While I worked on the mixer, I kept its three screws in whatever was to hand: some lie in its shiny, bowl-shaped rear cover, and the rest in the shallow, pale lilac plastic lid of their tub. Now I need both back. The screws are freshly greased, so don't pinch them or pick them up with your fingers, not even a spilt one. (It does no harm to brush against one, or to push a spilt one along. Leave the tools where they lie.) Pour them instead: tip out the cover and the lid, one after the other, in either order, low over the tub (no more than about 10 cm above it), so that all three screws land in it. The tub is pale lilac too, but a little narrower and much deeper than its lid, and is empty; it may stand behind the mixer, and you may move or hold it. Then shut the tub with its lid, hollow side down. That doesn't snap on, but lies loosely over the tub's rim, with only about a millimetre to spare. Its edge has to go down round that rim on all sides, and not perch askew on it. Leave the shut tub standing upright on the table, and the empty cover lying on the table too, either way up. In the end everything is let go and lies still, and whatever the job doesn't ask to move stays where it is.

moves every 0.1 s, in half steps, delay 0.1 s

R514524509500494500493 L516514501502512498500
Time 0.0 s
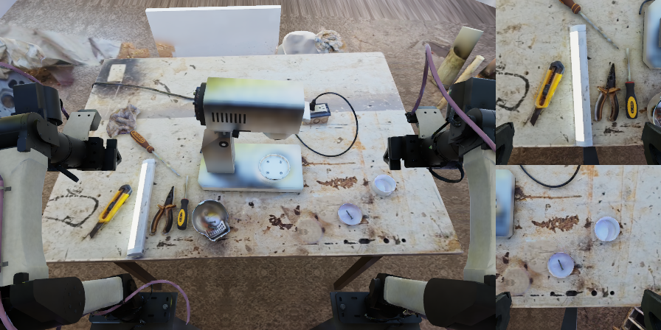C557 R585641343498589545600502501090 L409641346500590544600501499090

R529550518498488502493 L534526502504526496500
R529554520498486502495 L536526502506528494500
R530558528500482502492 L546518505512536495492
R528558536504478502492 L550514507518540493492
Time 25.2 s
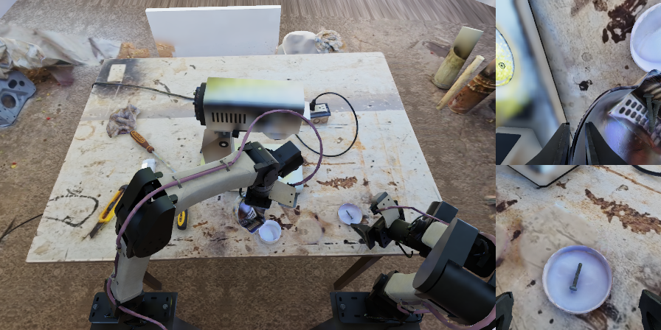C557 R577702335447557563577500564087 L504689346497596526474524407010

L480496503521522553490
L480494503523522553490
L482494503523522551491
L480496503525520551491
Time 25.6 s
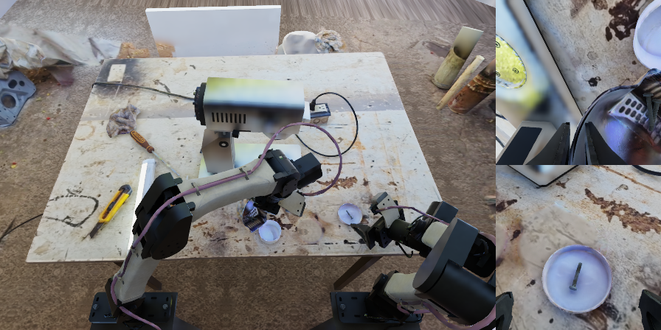C557 R577702335448557563577500564087 L508688345486592537460529413010

L480496503525520550491
L480494505525520550491
L480492507525518548491
L482492507525518546491
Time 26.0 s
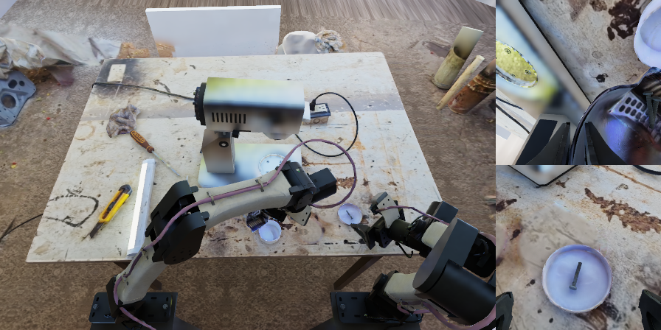C557 R577702335448558563577500564087 L511688343479585548449532420010

L480492507525518546491
L480492507526518544491
L482490507528518544491
L484490507530518542491
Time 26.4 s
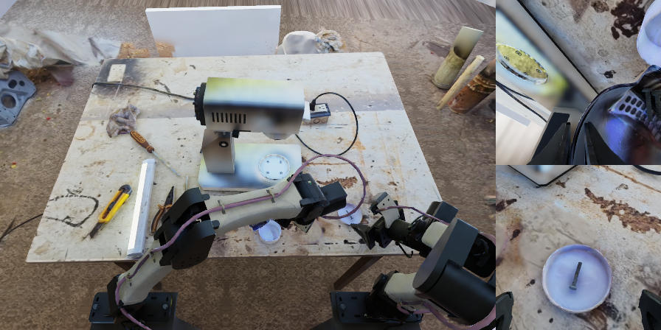C557 R577702335448558563577500564087 L514687342475578557441534427009

L486490507530518542491
L488490507530518542492
L489490509532518542492
L489490509534518540492
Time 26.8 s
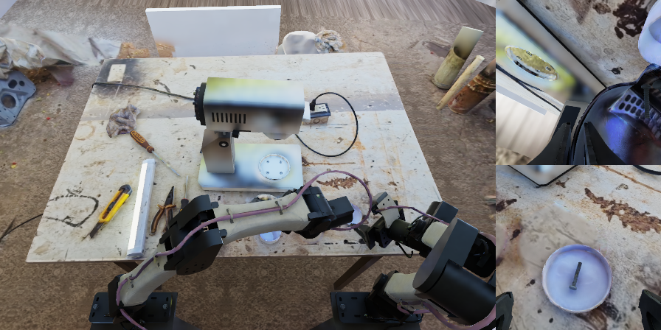C557 R577702335448558563577500564087 L516688340474571566433536435009

L490486507534518540492
L490486507536518540492
L488490505536518542492
L486494503536518542492
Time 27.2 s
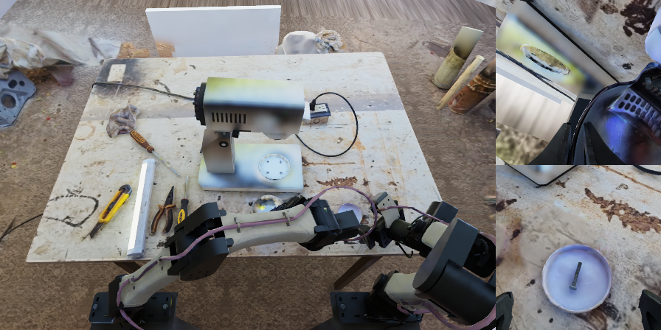C557 R577702335448558563577500564087 L519687338475562574427538443009

L486494501536516542492
L488494499538518542492
L490492499538518542492
L490490497540518540492
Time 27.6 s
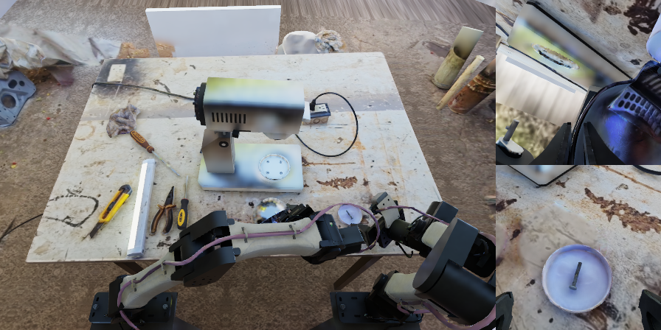C557 R577702335448558563577500564087 L521687336476552582421539452008

L490492497540518538493
L492492496542518538493
L492496496542518538493
L494496496544518537493
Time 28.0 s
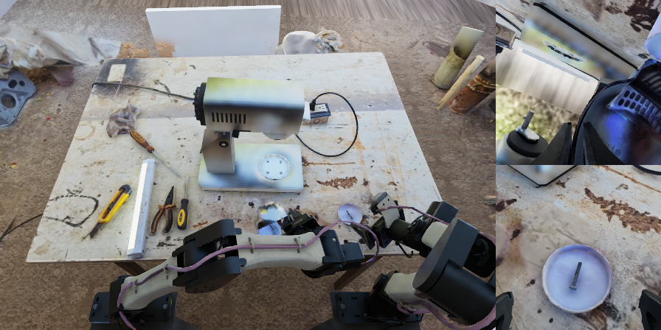C557 R577702335448558563577500564087 L523688332479542589416538462008

L492498494540516536493
L492496494536516536493
L492494494532514536493
L488486499528512534493
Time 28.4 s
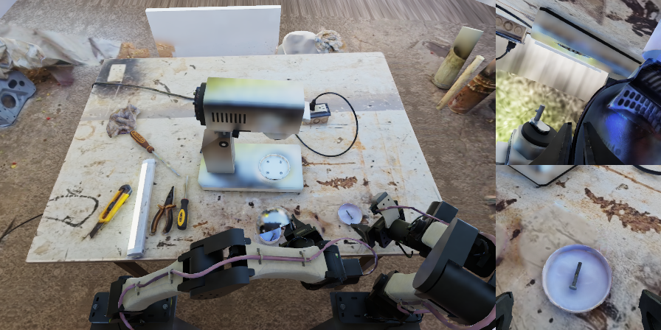C557 R577702335448558563577500564087 L524690329482532593413538470008

L486488499528512536493
L486488499528512536493
L486490497530514540493
L488494495528514540493
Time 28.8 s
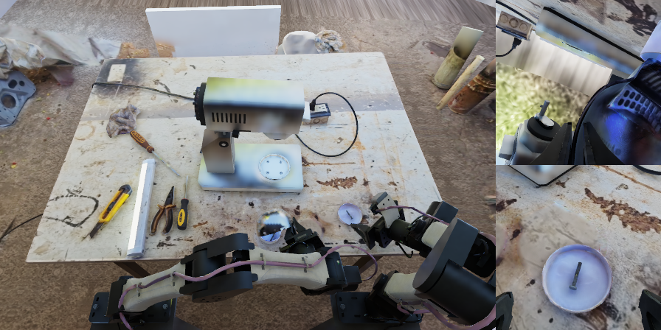C557 R577702335448558563577500564087 L525691328484528595411538474008

L488490499526514538493
L488484503522512535493
L487482509522510533493
L489480509520510531493
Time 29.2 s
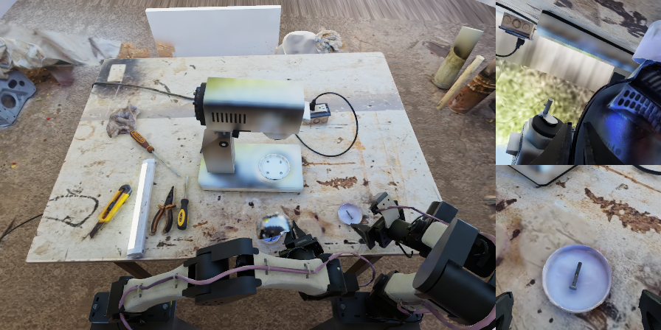C557 R577702335448558563577500564087 L525692326485524596410536477008

L489480509520510531493
L487482509520508531493
L490482507518508529493
L492484508515506525493
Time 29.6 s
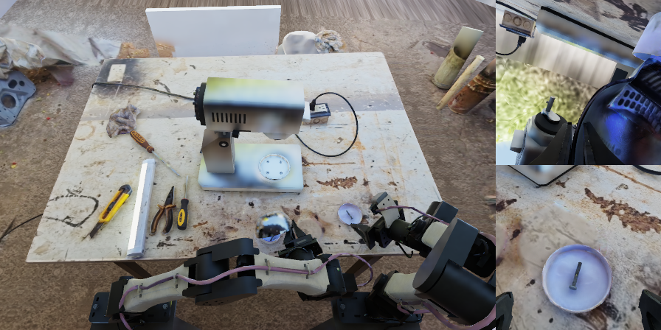C557 R577702335448558563577500564087 L524692327485521597408532479008

L498482506511506515493
L500482504510504507493
L502488502506504504493
L500492500
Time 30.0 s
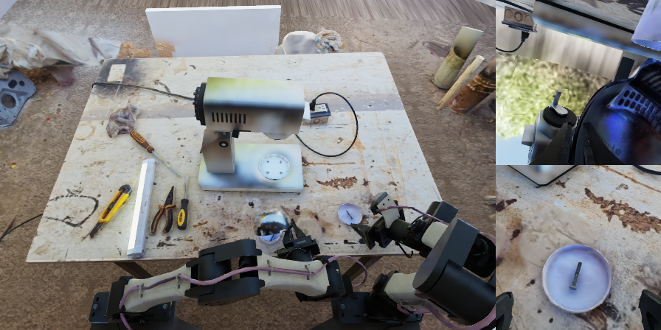C557 R577702335448558563577500564087 L523690327486514598405526483008

hold
hold
hold
hold
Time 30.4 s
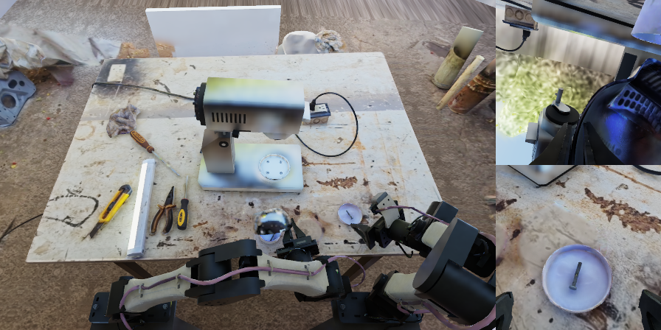C557 R577702335448558563577500564087 L523690327487513598404524484008

hold
L502496500
L500496500
L500494500
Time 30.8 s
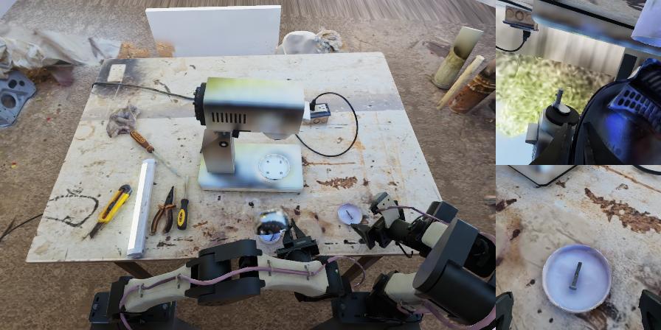C557 R577702335448558563577500564087 L523690327487513598404524484008

L500494500
L500492500
L500492500
L500494500
